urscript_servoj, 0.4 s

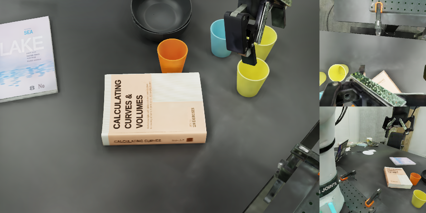R joints -6 -21 4 -145 -6 108 -7, 338 -37 376, -27 -10 -96, -13 99 -7, 88. Camera 152 389 823, 40 -42 -81, -72 -70 0
servoj([-0.1035, -0.3668, 0.0742, -2.5275, -0.0998, 1.8927, -0.1235])
rq_move(0)

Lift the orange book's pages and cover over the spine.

servoj([-0.1638, 0.1425, 0.1591, -2.1005, -0.1669, 1.8621, -0.3530])
